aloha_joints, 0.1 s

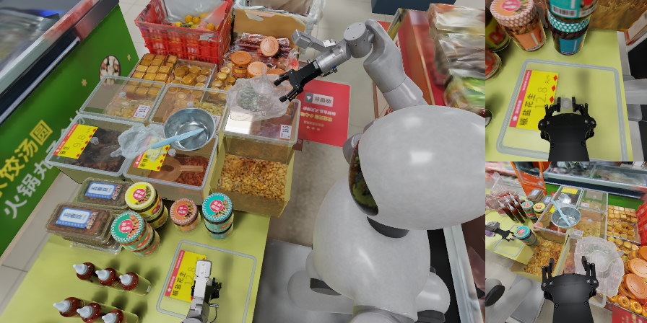R joints -66 45 105 -123 50 60 68, 255 -434 400, 75 28 -59, 36 -93 1, 71. L joints -64 58 97 -94 -41 11 -37, 381 129 30, 9 -63 -77, -99 -13 0, 28. Camera 245 245 992, 11 -54 -84, -98 -21 1
[-1.112, 1.009, 1.692, -1.639, -0.722, 0.200, -0.646, 0.39, -1.155, 0.779, 1.838, -2.154, 0.881, 1.046, 1.186, 1.00]

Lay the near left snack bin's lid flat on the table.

[-1.081, 1.009, 1.655, -1.638, -0.704, 0.211, -0.655, 0.17, -1.155, 0.779, 1.838, -2.154, 0.881, 1.046, 1.186, 1.00]
